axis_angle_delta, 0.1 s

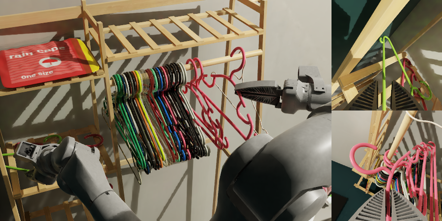R 456 -179 257, 80 60 -5, 20 -35 -92, 8. L 747 344 39, 79 11 -60, 50 -68 53, 27. Camera -220 573 824, 68 -50 -54, -59 -81 0

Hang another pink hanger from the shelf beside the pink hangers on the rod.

right position: 4.9 0.2 -1.8; rotation: -0.88 -0.48 -0.01 10.3; gripper: 0.0
left rotation: 0.17 -0.21 0.96 0.1; gripper: 2.8
